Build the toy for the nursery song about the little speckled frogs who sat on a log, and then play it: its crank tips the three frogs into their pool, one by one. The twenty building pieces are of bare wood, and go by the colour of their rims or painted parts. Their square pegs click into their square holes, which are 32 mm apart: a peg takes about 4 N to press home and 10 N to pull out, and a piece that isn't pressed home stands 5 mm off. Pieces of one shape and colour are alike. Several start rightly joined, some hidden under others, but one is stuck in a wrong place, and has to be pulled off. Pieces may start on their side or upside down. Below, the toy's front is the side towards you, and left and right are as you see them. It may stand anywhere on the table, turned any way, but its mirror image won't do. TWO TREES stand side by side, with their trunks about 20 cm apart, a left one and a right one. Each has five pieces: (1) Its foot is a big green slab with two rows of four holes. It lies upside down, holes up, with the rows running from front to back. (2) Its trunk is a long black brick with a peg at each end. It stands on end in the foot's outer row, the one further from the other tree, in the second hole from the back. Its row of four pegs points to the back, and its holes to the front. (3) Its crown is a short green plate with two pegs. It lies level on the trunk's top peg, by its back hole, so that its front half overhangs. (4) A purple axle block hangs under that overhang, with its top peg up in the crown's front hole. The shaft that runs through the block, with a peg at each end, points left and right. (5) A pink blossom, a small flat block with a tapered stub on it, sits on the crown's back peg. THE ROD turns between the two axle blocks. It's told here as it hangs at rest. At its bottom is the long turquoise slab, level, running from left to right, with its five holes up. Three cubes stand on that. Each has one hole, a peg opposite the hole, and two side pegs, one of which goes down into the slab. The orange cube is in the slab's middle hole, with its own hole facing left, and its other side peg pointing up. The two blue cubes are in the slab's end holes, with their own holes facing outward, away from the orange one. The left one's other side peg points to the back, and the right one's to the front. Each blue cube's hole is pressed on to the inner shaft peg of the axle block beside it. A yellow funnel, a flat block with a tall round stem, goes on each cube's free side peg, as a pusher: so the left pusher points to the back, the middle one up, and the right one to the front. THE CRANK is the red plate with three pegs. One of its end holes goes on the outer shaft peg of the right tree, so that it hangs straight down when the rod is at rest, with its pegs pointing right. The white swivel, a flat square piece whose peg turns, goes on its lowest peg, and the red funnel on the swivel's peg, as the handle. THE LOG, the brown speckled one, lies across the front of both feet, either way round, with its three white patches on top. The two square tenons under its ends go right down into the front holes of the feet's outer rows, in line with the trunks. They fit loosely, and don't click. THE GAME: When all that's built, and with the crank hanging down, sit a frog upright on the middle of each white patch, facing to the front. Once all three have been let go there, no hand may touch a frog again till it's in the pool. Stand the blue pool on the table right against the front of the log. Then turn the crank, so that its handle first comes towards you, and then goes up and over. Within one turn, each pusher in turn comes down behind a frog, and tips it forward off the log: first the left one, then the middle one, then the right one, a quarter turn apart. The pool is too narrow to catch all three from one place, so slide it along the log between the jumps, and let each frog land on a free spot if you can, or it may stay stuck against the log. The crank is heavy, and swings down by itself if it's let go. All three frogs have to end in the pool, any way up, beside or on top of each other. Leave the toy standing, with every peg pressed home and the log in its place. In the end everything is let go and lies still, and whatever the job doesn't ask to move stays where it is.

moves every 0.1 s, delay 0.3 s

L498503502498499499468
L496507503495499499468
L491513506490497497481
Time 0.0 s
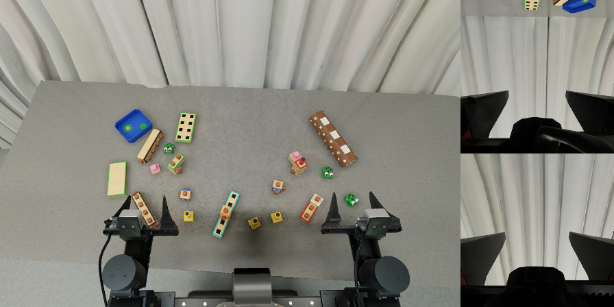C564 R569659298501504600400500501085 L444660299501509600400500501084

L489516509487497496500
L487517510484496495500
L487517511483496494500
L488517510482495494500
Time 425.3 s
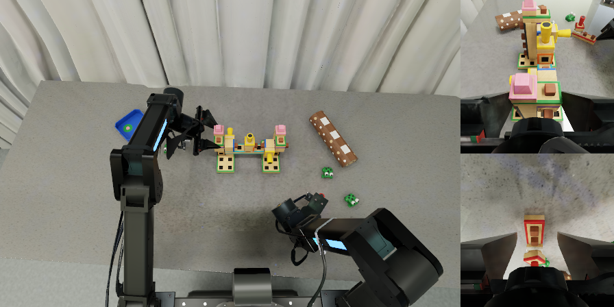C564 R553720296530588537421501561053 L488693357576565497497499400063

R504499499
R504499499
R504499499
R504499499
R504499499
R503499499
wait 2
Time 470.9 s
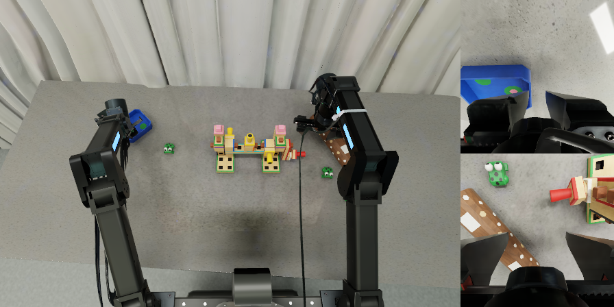C564 R567702360503600499401503515076 L394720373462587530429494430025

R519505518504487478500 L507492510504503496500
R518503520505487478500 L507491510504502495500
R518503521505487477500 L507491510504502495500
R518504521504488477500 L507493509504502495500
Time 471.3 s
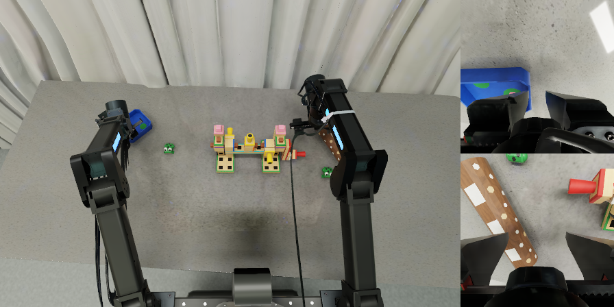C564 R569705365521598505402521496076 L394721373462587531429493430025

R519506521503488477500 L508494508504502495500
R520506520503489477500 L508493508504503495500
R523504514503490478500 L507493509504502495500
R524503509503493480500 L507492510505502495500
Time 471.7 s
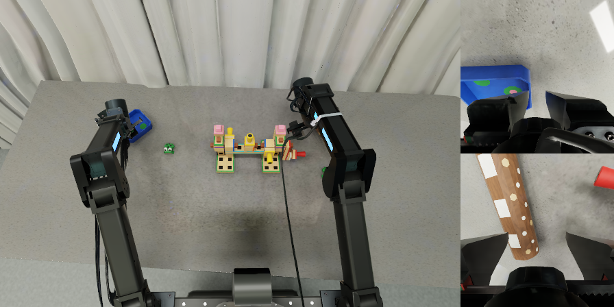C564 R571709371538591514411541479076 L394720373462587531429493430025

R521498507503495484500 L507492510505502495500
R519491506505497487500 L507493509505502495500
R517490503505499489500 L507491510505502495500
R516491503505500490500 L507491510505503495500
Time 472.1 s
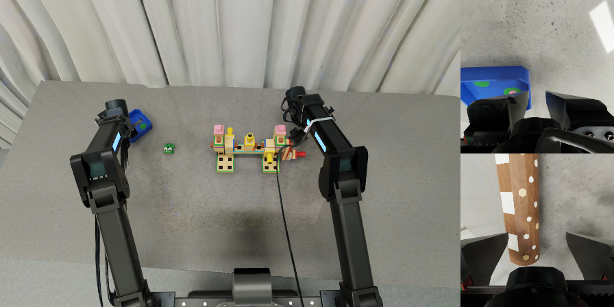C564 R575714373552583519424556465076 L394721373462587531429493430025

R516492502504500490500 L507490510505503495500
R515492501504501492500 L507490510505502495500
R515491501505502493500 L508490511505503495500
R514490503505502494500 L508490511505503495500
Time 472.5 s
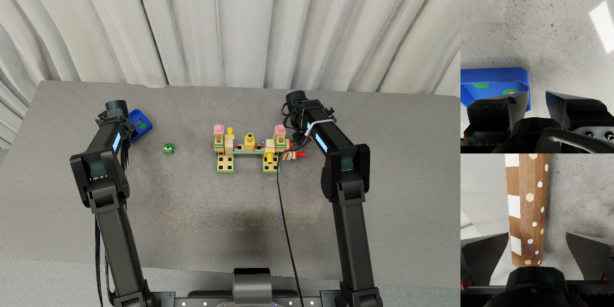C564 R577715372557579522430561462076 L394721373462587530429493430025

R513490505505503494500 L508490511505503495500
R513490505504503495500 L508489511505503495500
R513490504504503495500 L508489511505503495500
R513490504504503495500 L506491509504502496500
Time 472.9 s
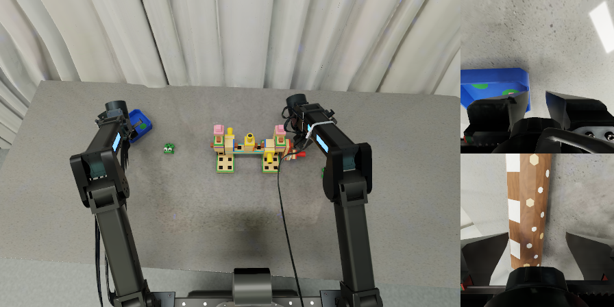C564 R578716371558578523432562461076 L394722373462587530429493430025

R512491504504503495500 L506493508503502496500
R512491504504503495500 L506494508503502496500
R512490504504503495500 L506495507503502496500
R512491504504503495500 L507497505502502496500
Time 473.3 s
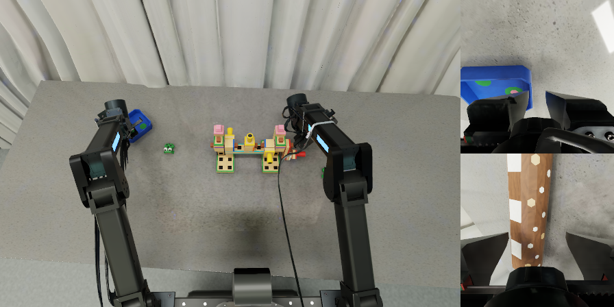C564 R579715371558578524432562462076 L394720374463587532428495430025

R512491504504503495500 L507497505502502496500
R512490504504503495500 L507497505502502496500
R512490504504503495500 L506496506503502496500
R512490504504503495500 L506496506503502496500
R512490504504503495500 L505496505502501497500
R512491504504503495500 L504496504502501498500
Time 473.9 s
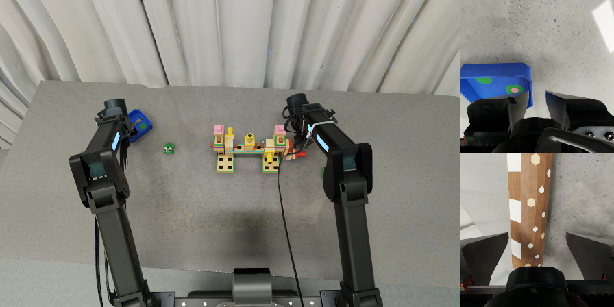C564 R579715371558578524432562462076 L394720374463587532428495431025

R509493503503502496500 L504496504502501498500
R505496502502502497500 L504497504502501498500
R503497501 L503496505502501498500
R503497501 L503496505502501498500
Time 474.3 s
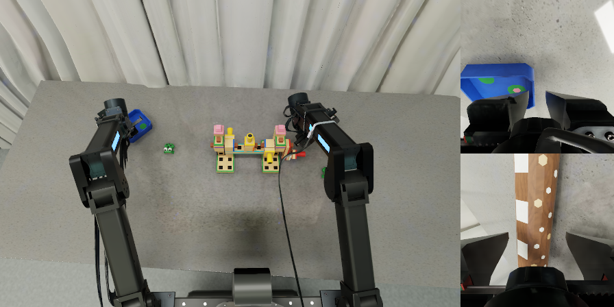C564 R580714372560576524433565464076 L395720374464587533428496431025

R503498501 L503496504502501498500
R503498500 L504497503502501498500
R502498500 L504497503502501498500
R503498500 L503496505502501498500
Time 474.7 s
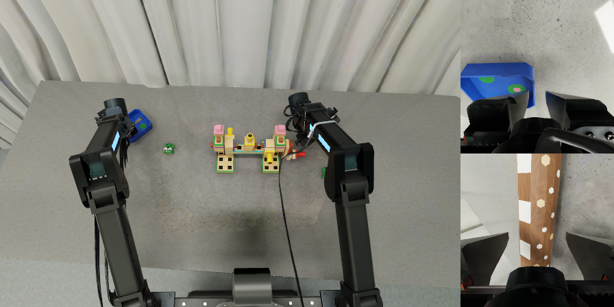C564 R581714372561575525433566465076 L395720375464587533428496431025

R503498500 L503494506502501498500
R503498501 L503495505502501498500
R502498501 L504498503502501498500
R503498501 L504498503502501498500
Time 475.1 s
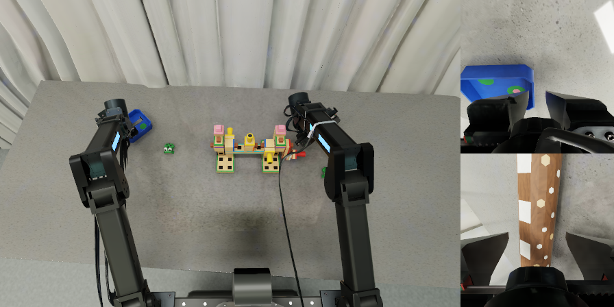C564 R581714372561575525433566465076 L395720374464587533428496431025

R503498500 L504497504502501498500
R503499500 L503495505502501498500
R502499500 L502498506502501498500
R503498500 L501501508502501498500
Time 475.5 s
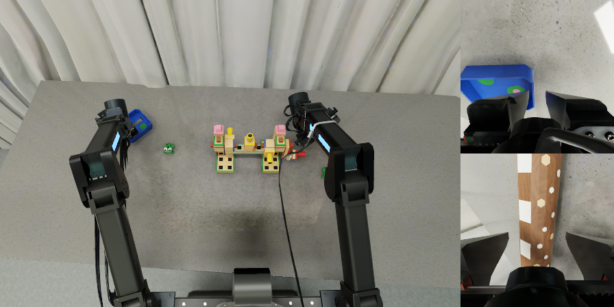C564 R581713372561575525433566465076 L395720374464587533428496431025

R503498500 L500508509502502498500
R503498500 L500511509501502497500
R503498500 L500507507502502497500
R502499500 L501505506502501498500
